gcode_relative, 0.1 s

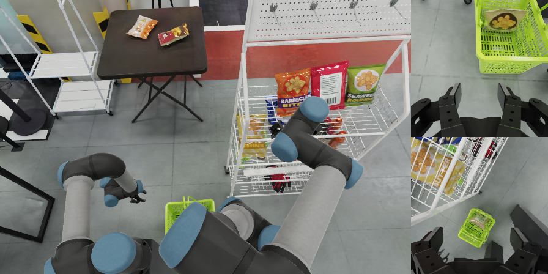R 349 -331 1083, 14 6 -99, -86 -49 -16, 85. L 435 382 313, -9 -65 -76, -99 0 12, 48. Camera -107 -43 1907, 53 0 -85, -3 -100 -2

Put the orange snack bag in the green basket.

T1 G91 G1 X22.6 Y-17.7 Z11.3 A0.6 B-1.9 C-2.3 S84.8
T2 G91 G1 X-0.1 Y0.4 Z0.1
